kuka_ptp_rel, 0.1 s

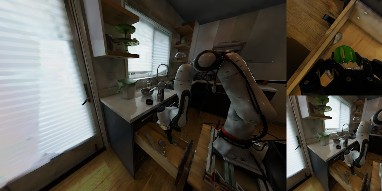R joints 5 33 9 -142 -34 154 9, 335 84 -227, -26 -24 -94, -61 79 -3, 58. Camera 159 659 413, 63 -69 -36, -74 -68 1

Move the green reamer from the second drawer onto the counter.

PTP_REL {A1 0.29, A2 -1.41, A3 0.21, A4 2.02, A5 3.04, A6 -3.88, A7 0.69}
GRIP(17.8)
